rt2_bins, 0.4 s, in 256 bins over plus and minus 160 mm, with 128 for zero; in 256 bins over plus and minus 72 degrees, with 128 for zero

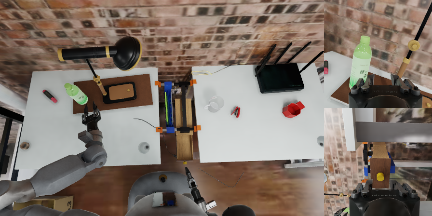R 182 -144 -88, 96 28 0, 0 -1 -100, 42. L 524 369 164, 93 24 -28, 31 -93 22, 41. Camera 168 5 1148, 31 -1 -95, -4 -100 0

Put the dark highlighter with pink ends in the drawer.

0 128 128 128 128 128 128 149 114 164 123 122 127 128 150
